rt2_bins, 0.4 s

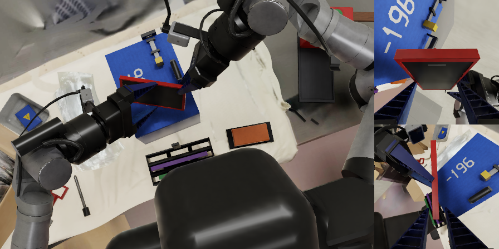R 346 -47 274, -12 68 -73, 76 -41 -51, 31. L 350 21 247, 36 -85 -39, 47 -20 86, 74. Camera 125 9 1110, 16 -5 -99, -30 -95 0

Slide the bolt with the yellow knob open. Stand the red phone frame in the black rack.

0 127 131 125 130 127 127 255 128 128 128 128 128 128 174
